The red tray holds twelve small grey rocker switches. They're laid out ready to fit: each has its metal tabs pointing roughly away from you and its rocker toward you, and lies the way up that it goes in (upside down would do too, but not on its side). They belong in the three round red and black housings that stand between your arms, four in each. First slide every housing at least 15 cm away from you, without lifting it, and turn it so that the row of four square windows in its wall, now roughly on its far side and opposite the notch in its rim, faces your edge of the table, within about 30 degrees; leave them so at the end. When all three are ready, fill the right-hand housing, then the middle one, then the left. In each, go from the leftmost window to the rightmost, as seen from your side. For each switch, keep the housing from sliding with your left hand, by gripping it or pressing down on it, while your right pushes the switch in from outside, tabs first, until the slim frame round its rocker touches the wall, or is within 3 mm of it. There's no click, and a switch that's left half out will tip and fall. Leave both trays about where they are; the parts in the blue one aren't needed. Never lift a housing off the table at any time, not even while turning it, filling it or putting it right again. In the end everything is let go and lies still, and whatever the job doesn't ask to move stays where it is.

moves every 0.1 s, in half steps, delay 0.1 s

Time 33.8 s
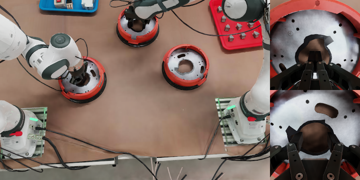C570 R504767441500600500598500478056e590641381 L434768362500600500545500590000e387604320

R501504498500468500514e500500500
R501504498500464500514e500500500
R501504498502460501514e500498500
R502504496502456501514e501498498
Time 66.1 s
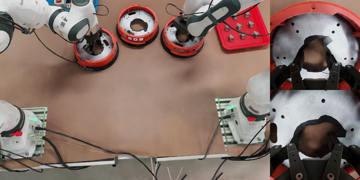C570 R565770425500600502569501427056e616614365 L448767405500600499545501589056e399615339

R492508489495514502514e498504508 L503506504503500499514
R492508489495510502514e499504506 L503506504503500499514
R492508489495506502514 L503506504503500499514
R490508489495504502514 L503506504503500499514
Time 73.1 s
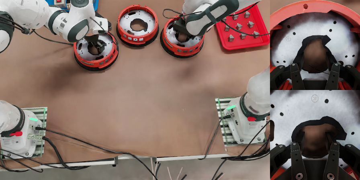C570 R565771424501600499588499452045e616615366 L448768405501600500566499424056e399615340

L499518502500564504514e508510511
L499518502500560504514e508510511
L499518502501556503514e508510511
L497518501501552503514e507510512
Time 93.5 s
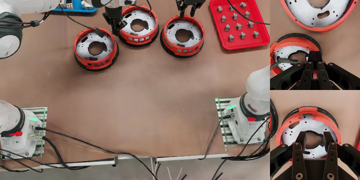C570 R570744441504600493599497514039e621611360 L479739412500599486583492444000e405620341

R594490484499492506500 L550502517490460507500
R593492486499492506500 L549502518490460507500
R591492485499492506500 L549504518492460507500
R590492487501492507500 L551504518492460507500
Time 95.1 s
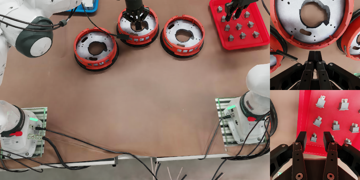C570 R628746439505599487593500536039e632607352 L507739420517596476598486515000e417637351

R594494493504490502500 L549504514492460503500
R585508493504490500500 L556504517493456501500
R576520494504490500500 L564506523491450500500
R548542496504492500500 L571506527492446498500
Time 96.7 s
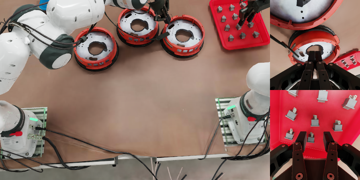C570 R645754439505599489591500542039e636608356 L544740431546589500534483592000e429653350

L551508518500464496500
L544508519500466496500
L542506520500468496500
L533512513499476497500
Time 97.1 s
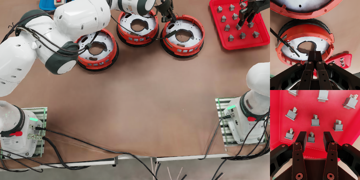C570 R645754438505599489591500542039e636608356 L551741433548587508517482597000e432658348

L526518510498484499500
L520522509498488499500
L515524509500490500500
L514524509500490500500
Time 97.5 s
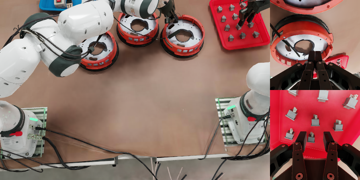C570 R645754438505599489591500542039e636608356 L552743434548587509514482597000e434661348

L514522507500490500500
L513514506500492500500
L512508503500492500500
L512504503500494500500
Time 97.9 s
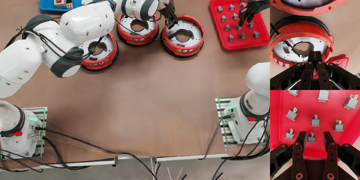C570 R645754438505599489591500542039e636608356 L553745434548587510512482598000e434663348

L510502502500494500500
L510502502500494500500
L508504502498494499500
L508504502
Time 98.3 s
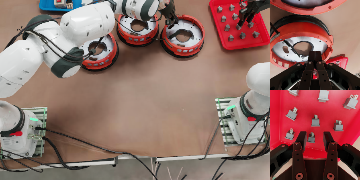C570 R645754438505599489591500542039e636608356 L553745434548587511511482598000e434663348

L505504503
L504502502
hold
hold
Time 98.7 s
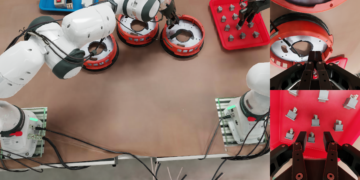C570 R645754438505599489591500542039e636608356 L554746435548587511509482598000e435665348

hold
hold
L496500498
L496500498
L496500498
L496500498
L496500498
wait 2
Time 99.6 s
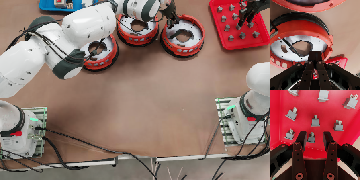C570 R645754438505599489591500542039e636608356 L554746435548587511510482598000e435665348

Re499500502
R501502498e496502505
R499506497497500501500e490502507
R498508495e482502509
R494510495e475504510
R488510497e471504511
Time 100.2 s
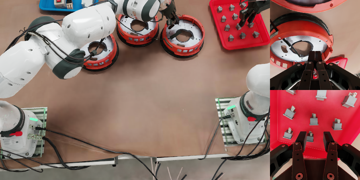C570 R647755438507599488591499542039e635608356 L554746435548587511510482598000e435665348

R486506498e467502509
R485502499e466502506
R488500503e468500503
R487496505502498505500e471500502
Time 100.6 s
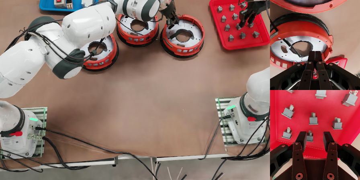C570 R647755438508599487591498542039e630609357 L554746435548587511509482598000e435665348

R489496506502498505500e476500500
R487498505502498505500e480500500
R488500503501498507500e488500501
R488502503501498507500
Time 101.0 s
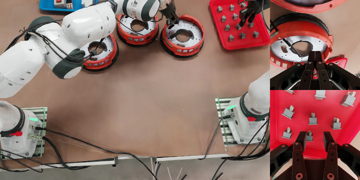C570 R646754438509599488591497542039e628608357 L554746435548587511510482598000e435665348

R488504501501498507500
R488504501501498507500
R490502502
R493502501
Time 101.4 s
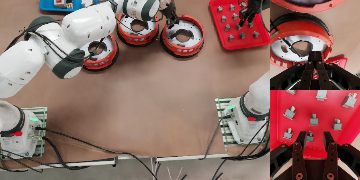C570 R645754438506599488590499543039e627609357 L554746435548587511510482598000e435665348

R496500500
hold
hold
hold
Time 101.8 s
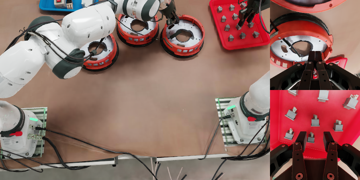C570 R645754438506599488590500543039e627609357 L554746435548587511510482598000e435665348

hold
R501516498
R501530498
R501542498
R503548499
R502540501
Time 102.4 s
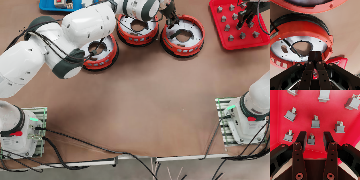C570 R645759438505599489590500543039e626610359 L554746435548587511510483598000e435665348

R501534503
R498526504
R497522505
R497516505
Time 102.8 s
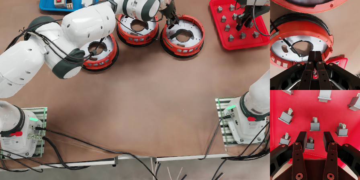C570 R646763438506599488590500543039e624612363 L554746434548587511510483598000e435665348

R497514505
R497514505
R497516505
R499516506
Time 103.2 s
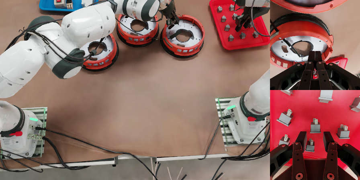C570 R645765438506599489590500543039e624613364 L554746435548587511510483598000e435665348

R499514506
R500510504
R499504506
R499502506
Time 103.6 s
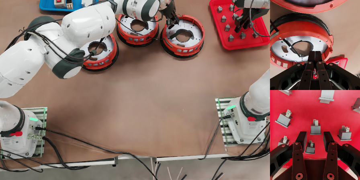C570 R645767437506599488590499543039e623613365 L554746435548587511510483598000e435665348

R499500506
R499500506
R499500506
R501500507
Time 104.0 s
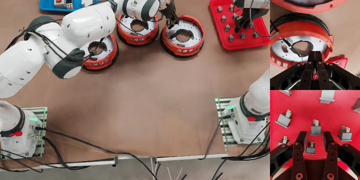C570 R645767438506599489590500543039e624613365 L554746435548587511510483598000e435665348

R500500504
hold
hold
hold
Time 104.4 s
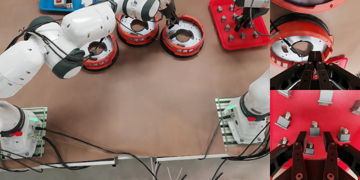C570 R645767439506599489590500543039e624614366 L554746435548587511510483598000e435665348

R499502497
R499504497
R499506497
R498506499
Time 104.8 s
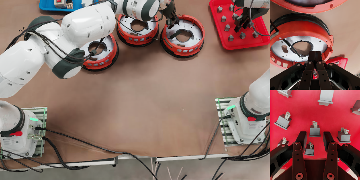C570 R645767438506599488590500543039e624614366 L554746435548587511510483598000e435665348

R500508500
R500508500
R502508501
R501508503
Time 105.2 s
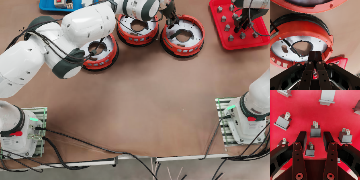C570 R645769438506599488590500543039e623614367 L554746435548587511510482598000e435665348

R501508503
R500508504
R500508504
R502508505
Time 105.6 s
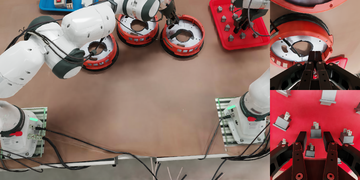C570 R645769438505599487590501543039e623615368 L554746435548587511510482598000e435665348

R503510504
R503514504
R501514503
R501514503
R502514501
R502514501
R502514501
R502514501
R502514501
R502514501
R502510501
R502504501
R502500501
R502496501
R502492501
R502488501
R502484501
R503480499
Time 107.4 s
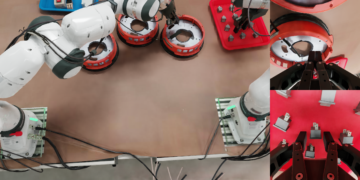C570 R645769439505599488590501543039e623615368 L554746435548587511510482598000e435665348

R504480497
R503482495
R503482493
R503482493
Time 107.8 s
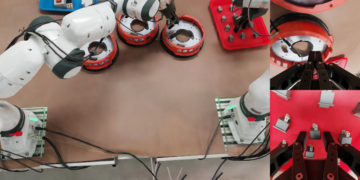C570 R645769439505599488591500542039e623615367 L554746435548587511510482598000e435665348

R503482493
R503482493
R502484492
R500486491
R498490490
R499494488
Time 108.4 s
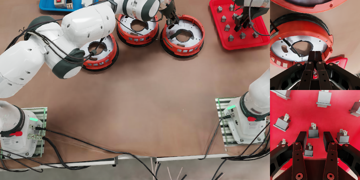C570 R645767439505599489590500543039e624614366 L554746435548587511510482598000e435665348

R498500490
R499502493
hold
hold
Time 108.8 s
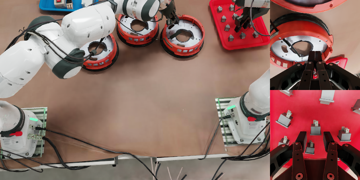C570 R645767438505599488590501543039e624613365 L554746435548587511510482598000e435665348

R502502505
R502500505
R502500505
R502500505
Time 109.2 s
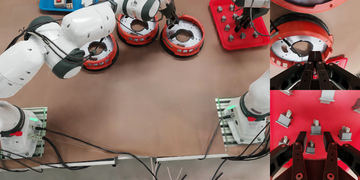C570 R645767438505599488590500543039e624613365 L554746435548587511510482598000e435665348

R502500505
R502500505
R502502505
R500502504
R500502504
R500502504
hold
hold
hold
R499502502
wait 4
R500500500498500499461
R500500500498500499461
R500500500498500499463
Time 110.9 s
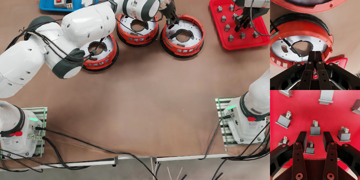C570 R645766438506599489590500543025e624613365 L554746435548587511510482598000e435665348

R501500498498500499476
R502502496498500499476
R502502496498500499476
hold
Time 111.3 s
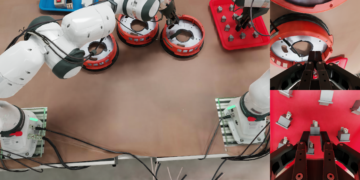C570 R645766438506599489590500543024e624613365 L554746435548587511510482598000e435665348

hold
R501486498 L500516500
R501470498 L500532500
R500448500 L500544500
R498428499 L502550501
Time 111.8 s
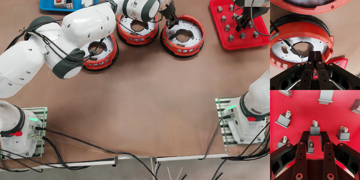C570 R646764439508599487590499543024e624612364 L554749434548587511509483598000e435666348

R493406497 L503544504
R490390493504502506490 L505534504
R472392480504506506490 L506526505
R455398470506508507490 L508520506
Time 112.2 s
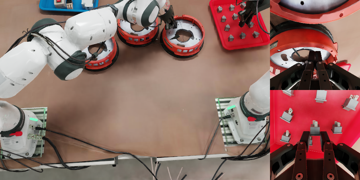C570 R646754439508599487591498542024e626609358 L553755434547588511509483598000e435668348

R433426455506512507490 L508516506
R414454442506516507490 L510512507
R410474433506516507490 L510508507
R407484430506516507490 L510506507
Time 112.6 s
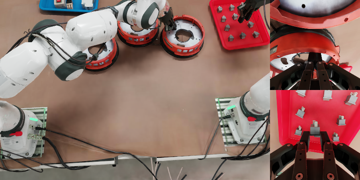C570 R637746435507599487594498535024e629605348 L553758434547588511509483598000e436669349

R407486430506516505490 L511504510
R409486435508518506490 L511504510
R408484437510518507490 L511504510
R409484440512518508490 L512506508
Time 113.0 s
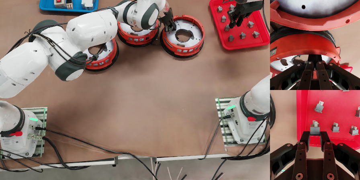C570 R624746426506599487597498525024e630603342 L553759434547588511509482598000e436670349

R412484443512516508490 L510506507
R412484443512516508490 L512506508
R410484442510516507490 L512506508
R412484443510518507490 L512504508
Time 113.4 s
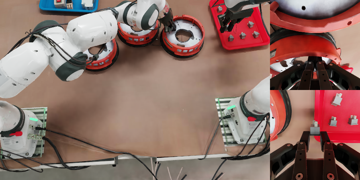C570 R611745419504599489599498516024e631602336 L553760434547588511509483598000e436671349

R410484442510518507490 L510506507
R410484442512518508490 L508506506
R412486443512518508490 L506508505
R410486442511518510490 L505512504
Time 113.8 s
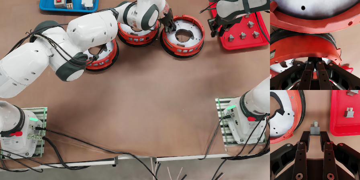C570 R599744412505599491600496507024e631602332 L553760434547587511509482598000e436671349

R409486440509520509490 L505514504
R410486442508520511490 L503516504
R406484441508520511490 L500520504
R405486440507522512490 L498522504
